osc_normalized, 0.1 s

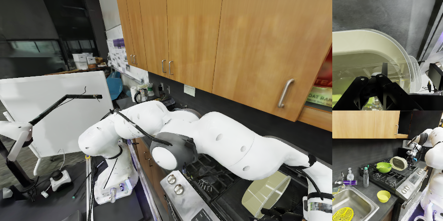R 415 -445 142, -4 69 -72, -100 3 8, 64. Camera 3 -529 763, 40 79 -46, 88 -47 -5

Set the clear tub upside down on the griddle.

[-0.005, -0.031, 0.024, -0.002, -0.001, -0.033, -0.99]
